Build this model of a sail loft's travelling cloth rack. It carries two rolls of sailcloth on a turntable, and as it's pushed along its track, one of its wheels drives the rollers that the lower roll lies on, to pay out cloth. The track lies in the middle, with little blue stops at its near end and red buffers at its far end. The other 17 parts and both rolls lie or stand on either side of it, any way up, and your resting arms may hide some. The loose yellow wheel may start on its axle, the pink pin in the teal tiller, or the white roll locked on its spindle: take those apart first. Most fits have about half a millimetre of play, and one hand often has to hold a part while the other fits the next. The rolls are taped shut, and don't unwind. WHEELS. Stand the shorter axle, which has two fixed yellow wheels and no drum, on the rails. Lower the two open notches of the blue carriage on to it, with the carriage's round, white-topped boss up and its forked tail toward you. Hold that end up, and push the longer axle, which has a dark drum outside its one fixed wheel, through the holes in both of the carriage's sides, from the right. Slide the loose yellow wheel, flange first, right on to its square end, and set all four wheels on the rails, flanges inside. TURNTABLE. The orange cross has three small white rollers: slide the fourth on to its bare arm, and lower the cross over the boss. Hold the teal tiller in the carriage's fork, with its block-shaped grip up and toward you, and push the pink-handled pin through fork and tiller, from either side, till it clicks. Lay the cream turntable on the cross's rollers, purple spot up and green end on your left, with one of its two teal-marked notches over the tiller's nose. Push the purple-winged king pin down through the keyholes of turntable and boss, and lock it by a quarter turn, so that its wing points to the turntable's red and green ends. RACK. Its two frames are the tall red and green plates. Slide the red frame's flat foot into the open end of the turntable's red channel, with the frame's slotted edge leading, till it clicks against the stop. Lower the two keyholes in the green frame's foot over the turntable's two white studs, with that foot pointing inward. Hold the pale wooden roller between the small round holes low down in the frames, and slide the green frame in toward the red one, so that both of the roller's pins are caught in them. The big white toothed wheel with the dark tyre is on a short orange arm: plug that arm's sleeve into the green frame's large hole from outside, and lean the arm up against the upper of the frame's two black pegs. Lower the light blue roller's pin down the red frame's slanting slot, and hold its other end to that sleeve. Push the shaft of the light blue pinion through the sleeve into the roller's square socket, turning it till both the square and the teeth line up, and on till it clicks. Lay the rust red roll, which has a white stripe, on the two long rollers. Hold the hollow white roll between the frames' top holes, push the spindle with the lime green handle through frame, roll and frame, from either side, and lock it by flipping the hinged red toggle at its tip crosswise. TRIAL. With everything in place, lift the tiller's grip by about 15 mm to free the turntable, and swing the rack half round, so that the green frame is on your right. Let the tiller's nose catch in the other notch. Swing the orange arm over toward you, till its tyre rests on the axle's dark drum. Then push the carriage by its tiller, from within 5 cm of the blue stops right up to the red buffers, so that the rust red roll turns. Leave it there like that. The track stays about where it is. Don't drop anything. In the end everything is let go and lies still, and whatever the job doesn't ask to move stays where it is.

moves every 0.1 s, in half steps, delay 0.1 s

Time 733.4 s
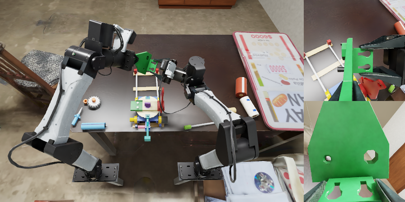C559 R500628372408505538529444578053 L487611366554559561583478448008

R500500500500500500522
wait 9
R514500495
R529500490
R543500483
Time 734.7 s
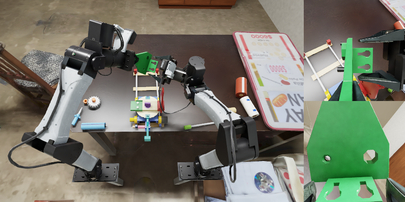C559 R500628373408505539530444578075 L487611366554559560583478448008

R552500475
R556488460494502500500
R555476450488506503500
R563468446470518508500
